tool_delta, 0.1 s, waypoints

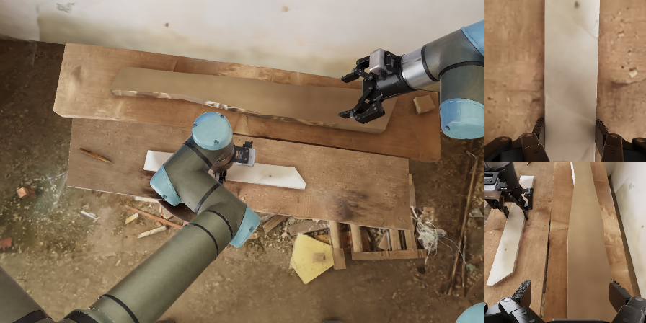R 236 784 368, -57 82 6, 11 1 99, 87. L -56 963 240, 2 100 0, -13 0 -99, 56. Camera 973, 0 97 26, 100 0 0

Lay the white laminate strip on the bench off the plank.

R500500500500500500501 L499500503500499500459
